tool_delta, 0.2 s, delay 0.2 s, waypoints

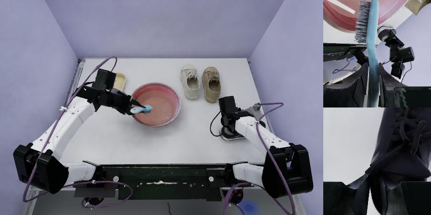R 369 789 374, 63 68 37, 34 19 -92, 12. L -86 636 365, 63 73 25, 39 -58 71, 16. Camera 849, 0 86 50, 100 0 0

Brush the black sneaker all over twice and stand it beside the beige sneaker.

R514496486509504511488 L500500500500500500484
